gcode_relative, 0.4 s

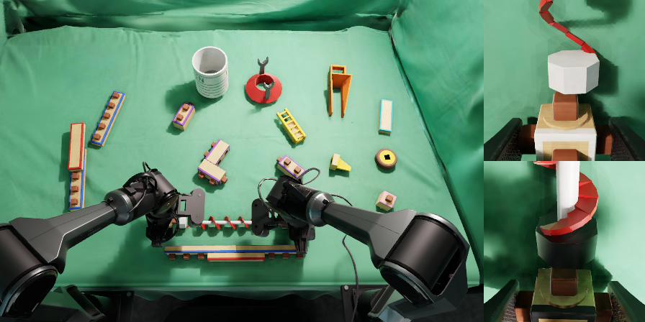R 186 -161 20, -2 -33 -94, 100 -3 -1, 53. L 197 165 23, 0 7 -100, -100 3 0, 53. Camera 0 0 851, 38 -2 -92, -2 -100 1

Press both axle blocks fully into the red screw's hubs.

T1 G91 G1 X0.0 Y1.1 Z2.0 A-0.4 B0.1 C0.3 S11.9
T2 G91 G1 X0.3 Y0.2 Z0.0 A0.0 B0.0 C0.0 S12.2
